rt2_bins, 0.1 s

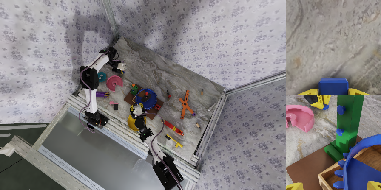R 235 52 120, 65 69 -33, 73 -69 0, 49. L 454 338 15, 10 -49 -87, -97 -22 2, 21. Camera 168 -44 942, 20 11 -97, 50 -87 0

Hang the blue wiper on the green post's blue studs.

0 128 128 128 128 128 128 119 128 128 138 128 128 128 255
